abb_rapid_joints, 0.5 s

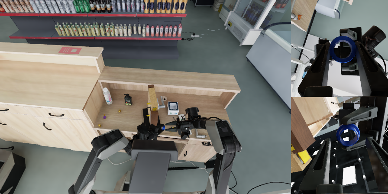R joints 11 111 -64 8 68 140, 336 -122 268, 2 95 -30, -93 13 35, 45. L joints -52 127 -54 -65 0 -100, 335 -93 262, 59 -78 -20, 34 2 94, 32. Camera -59 5 1013, 65 1 -76, 1 -100 0
T_ROB_R: MoveAbsJ [10.5,111.4,-64.2,8.1,67.7,140.0], vmax, fine, tool0;
T_ROB_R: g_MoveTo 44.9;
T_ROB_L: MoveAbsJ [-51.7,127.2,-54.4,-64.9,-0.1,-99.9], vmax, fine, tool0;
T_ROB_L: g_MoveTo 32.0;

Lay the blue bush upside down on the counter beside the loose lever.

T_ROB_R: MoveAbsJ [11.8,111.6,-62.9,4.4,67.3,142.4], vmax, fine, tool0;
T_ROB_R: g_MoveTo 45.1;
T_ROB_L: g_MoveTo 0.0;
